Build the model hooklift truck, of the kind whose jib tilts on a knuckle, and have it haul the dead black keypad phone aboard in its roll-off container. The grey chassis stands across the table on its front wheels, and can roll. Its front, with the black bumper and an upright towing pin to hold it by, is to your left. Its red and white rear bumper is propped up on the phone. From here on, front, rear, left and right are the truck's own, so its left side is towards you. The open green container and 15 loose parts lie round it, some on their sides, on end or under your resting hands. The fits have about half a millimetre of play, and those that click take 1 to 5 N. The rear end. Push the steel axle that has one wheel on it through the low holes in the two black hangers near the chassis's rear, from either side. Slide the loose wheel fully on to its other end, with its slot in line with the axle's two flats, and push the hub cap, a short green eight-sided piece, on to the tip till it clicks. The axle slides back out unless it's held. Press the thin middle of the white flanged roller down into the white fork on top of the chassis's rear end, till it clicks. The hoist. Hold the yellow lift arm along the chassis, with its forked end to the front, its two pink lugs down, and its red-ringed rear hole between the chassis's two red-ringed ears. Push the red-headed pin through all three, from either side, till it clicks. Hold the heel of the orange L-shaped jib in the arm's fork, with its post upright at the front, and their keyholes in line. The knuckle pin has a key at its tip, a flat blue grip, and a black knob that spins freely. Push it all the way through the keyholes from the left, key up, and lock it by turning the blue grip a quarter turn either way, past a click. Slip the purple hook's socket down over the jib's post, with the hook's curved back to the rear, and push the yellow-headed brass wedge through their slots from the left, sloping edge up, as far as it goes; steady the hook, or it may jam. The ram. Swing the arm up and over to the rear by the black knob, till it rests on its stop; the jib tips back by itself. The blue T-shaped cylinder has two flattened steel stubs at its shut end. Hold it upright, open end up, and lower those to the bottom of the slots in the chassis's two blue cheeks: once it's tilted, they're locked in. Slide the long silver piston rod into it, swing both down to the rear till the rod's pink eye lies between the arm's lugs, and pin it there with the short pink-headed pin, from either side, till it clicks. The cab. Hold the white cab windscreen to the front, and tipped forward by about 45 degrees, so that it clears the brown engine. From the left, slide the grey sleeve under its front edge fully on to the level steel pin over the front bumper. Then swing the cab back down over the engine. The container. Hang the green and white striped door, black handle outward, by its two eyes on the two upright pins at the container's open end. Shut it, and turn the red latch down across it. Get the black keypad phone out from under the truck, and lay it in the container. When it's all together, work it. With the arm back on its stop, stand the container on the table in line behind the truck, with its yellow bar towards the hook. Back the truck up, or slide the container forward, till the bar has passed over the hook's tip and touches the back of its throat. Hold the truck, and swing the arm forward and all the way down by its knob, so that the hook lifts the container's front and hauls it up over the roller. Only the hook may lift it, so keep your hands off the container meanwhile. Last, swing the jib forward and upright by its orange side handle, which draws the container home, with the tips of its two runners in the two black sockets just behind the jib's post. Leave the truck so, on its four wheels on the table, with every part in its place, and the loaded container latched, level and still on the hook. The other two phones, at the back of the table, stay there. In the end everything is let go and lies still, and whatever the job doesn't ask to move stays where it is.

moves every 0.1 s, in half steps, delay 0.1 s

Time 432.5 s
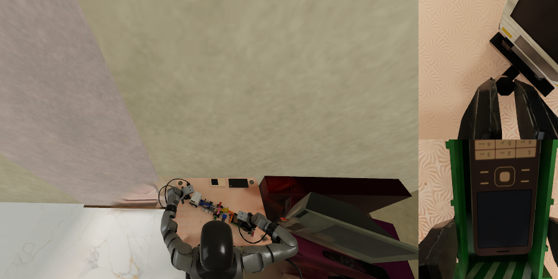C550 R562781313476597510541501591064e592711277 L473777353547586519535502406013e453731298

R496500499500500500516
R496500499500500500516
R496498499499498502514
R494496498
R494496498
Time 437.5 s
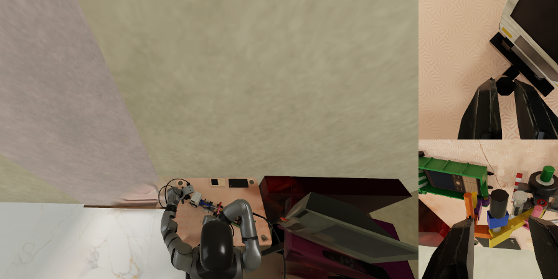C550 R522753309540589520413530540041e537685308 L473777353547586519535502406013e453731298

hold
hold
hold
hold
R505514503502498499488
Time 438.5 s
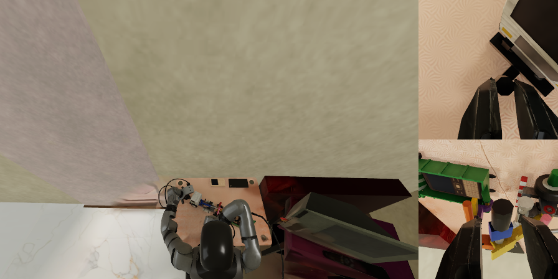C550 R524758311541588521414530541030e537688309 L473777353547586519535502406013e453731298

R504512507
R505514505
R505516505
R504514507
R500508506
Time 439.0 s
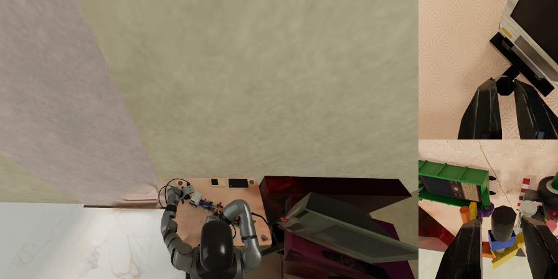C550 R526761312541588521414530541030e537690309 L473777353547586519535502406013e453731298

R499504504
hold
hold
hold
hold
hold
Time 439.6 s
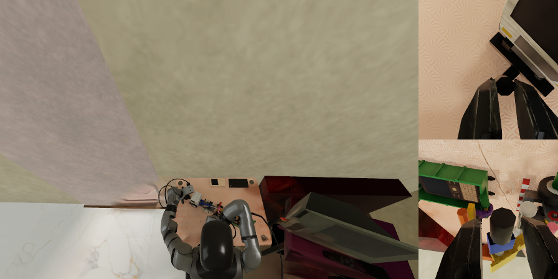C550 R526761312541589522414530541030e537690310 L473777353547586519535502406013e453731298

R500500500500498500471
R500500500500498500471
R500500500500500500483
R500500500500500500483
R500500500500500500483
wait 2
R495494503
R488490505
R481486507501502498490
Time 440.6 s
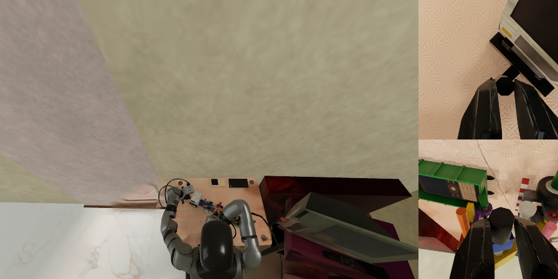C550 R525760312541588522414530540018e536690309 L473777353547586519535502406013e453731298

R477484510
R472482513
R464480517
R460480518
R457484520
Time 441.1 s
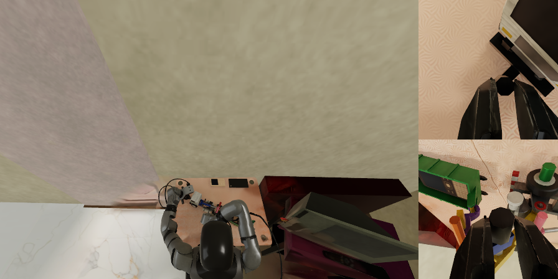C550 R519757315544587522415532541018e533689308 L473777353547586519535502406013e453731298

R455488521
R455492521
R453496522e469494485
R453500522e467496485
R457506520
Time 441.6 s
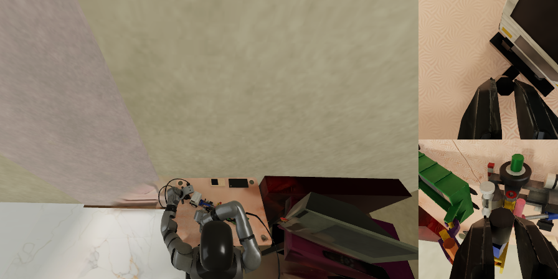C550 R510757319542588523414531540018e528690306 L473777353547586519535502406013e453731298

R464508519
R464512519
R466516520
R468522518
R471524517e471522486
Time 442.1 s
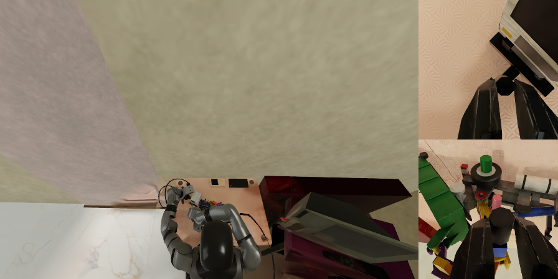C550 R502761322542588523414531540018e521694303 L473777353547586519535502406013e453731298

R473526516e471524484
R477528517
R479530517499504504490
R482532514
R489532511
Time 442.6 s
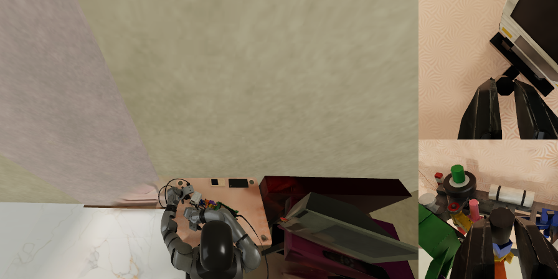C550 R497767324541589522413530540018e517701301 L473777353547586519535502406013e453731298

R494528509
R496522507
R497522505
R498516506
R499514504
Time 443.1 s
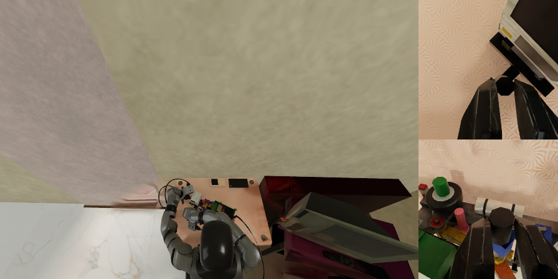C550 R496773325541589522414529541018e515707299 L473777353547586519535502406013e453731298

R499514504
R499514502
R499512502e491510487
R501506502
hold
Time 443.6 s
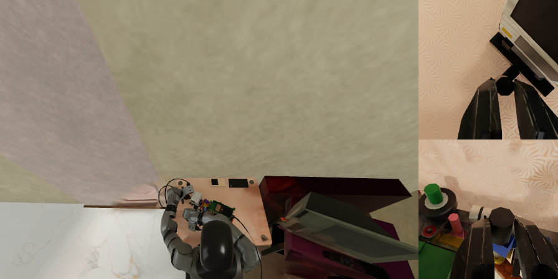C550 R496776325541588523414530540018e514710297 L473777353547586519535502406013e453731298

hold
hold
hold
hold
hold
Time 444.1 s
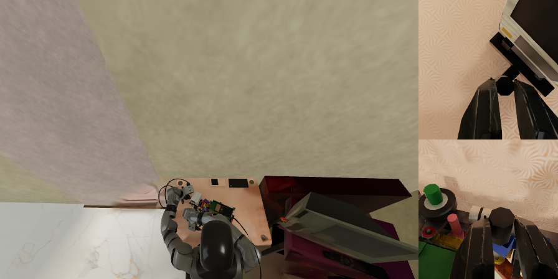C550 R496776325541588522414530541018e514710297 L473777353547586519535502406013e453731298

hold
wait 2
R500502500
R500502500502498499490
hold
hold
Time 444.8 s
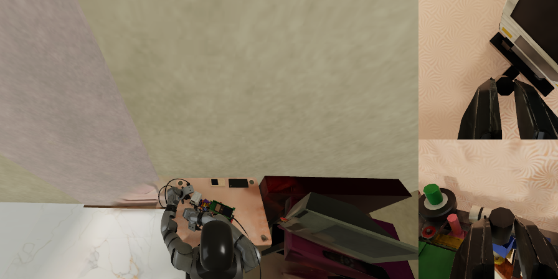C550 R496776326541588523414530541018e514710297 L473777353547586519535502406013e453731298

R500502500501500498514
R500502500501500498512
R500500500500500500509
R501496504
hold
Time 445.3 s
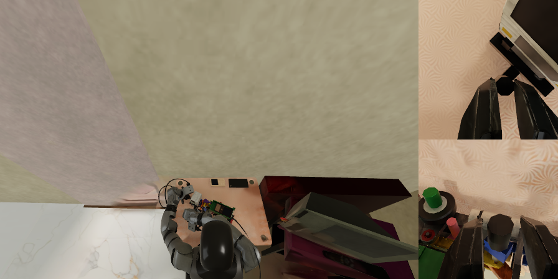C550 R496776325541588522414530540028e513711296 L473777353547586519535502406013e453731298

hold
hold
hold
R491482494
R482462489
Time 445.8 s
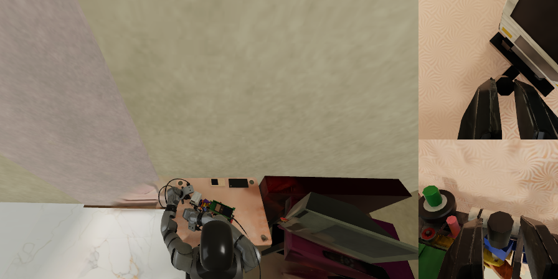C550 R494774325541588524413530540028e514708297 L473777353547586519535502406013e453731298

R485458486497492503512
R493464486494488509512
R499480487491486516507
R500492484492486521500
R502496486495486526500
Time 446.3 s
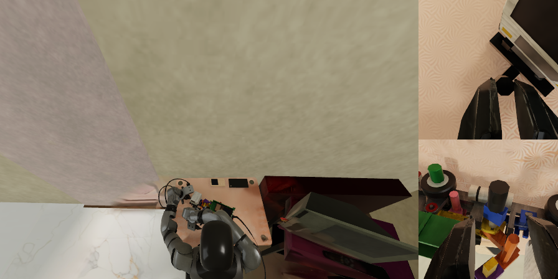C550 R493767325532591527408523533039e516699300 L473777353547586519535502406013e453731298

R499494487499486529500
R499496487499488533500
R497496489501490535500
R496494491503494536500
R494492490505496536500e536474512
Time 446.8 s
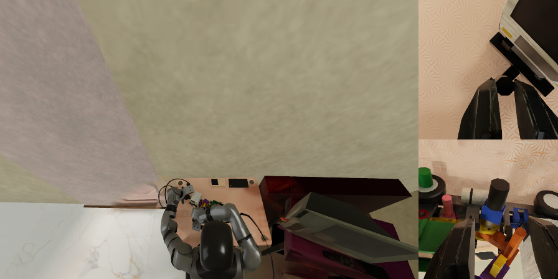C550 R495766325508595530404500526039e525691305 L473777353547586519535502406013e453731298

R494492490507498537500e535480509
R498492491507500537500
R502492494509502536500
R500492492509504536500
R496492491509504536500
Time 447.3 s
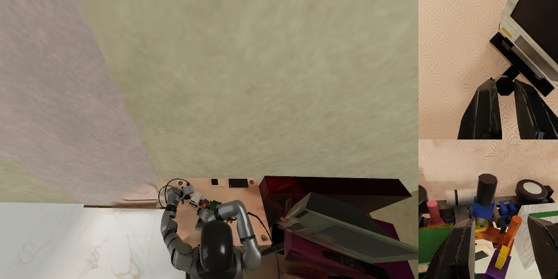C550 R495764326480590538408469526039e534690309 L473777353547586519535502406013e453731298

R496490493511506536500
R496490493511506534500
R495488495513508535500
R497486495513510535500
R497484497516510533500
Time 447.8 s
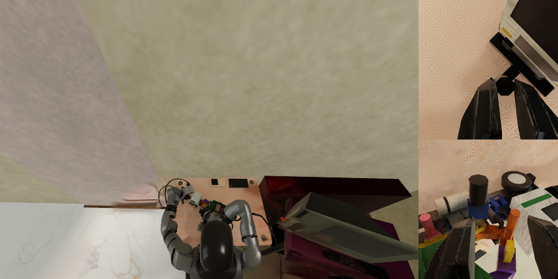C550 R496763325463579548421445529039e541698311 L473777353547586519535502406013e453731298

R495482497516510531500
R494482498516510531500
R496480499518512534500
R494478498520514534500
R489476501516508525500
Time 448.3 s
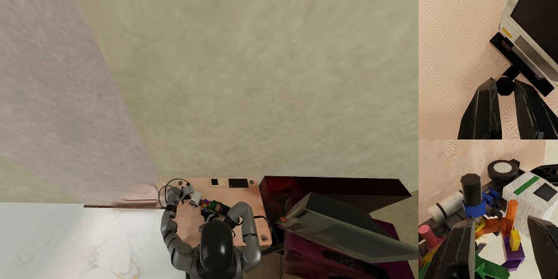C550 R497763325454564561438427530039e545709311 L473777353547586519535502406013e453731298

R487478501511500513500
R486482498504496507500
R487488494500496506500
R488490492500496506500
R489490493500496506500
R489490493
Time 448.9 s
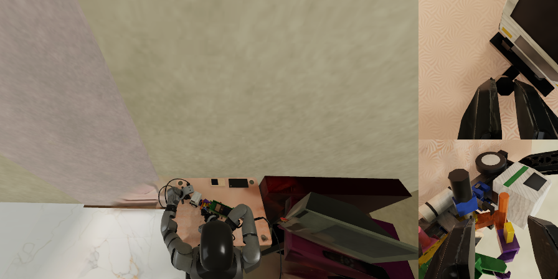C550 R496761326451560563441424527039e546713311 L473777353547586519535502406013e453731298

R495496497
hold
hold
hold
hold
